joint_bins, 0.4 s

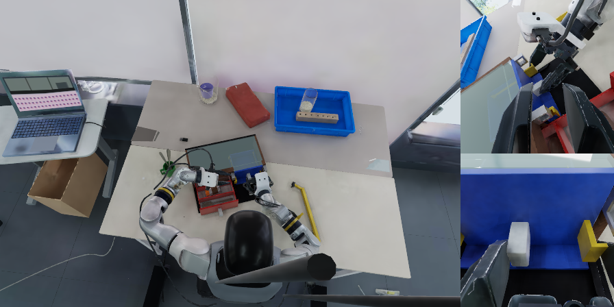R joints -30 -30 40 -5 48 25 -29, 367 -44 35, 86 28 -42, 31 -95 1, 67. L joints -58 68 -65 13 -46 -31 -50, 301 66 148, 16 -92 -36, -87 4 -48, 23. Camera -101 41 1093, 48 2 -88, 7 -100 1

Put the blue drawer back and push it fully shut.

128 128 128 128 128 128 128 82 110 114 130 134 159 132 91 75
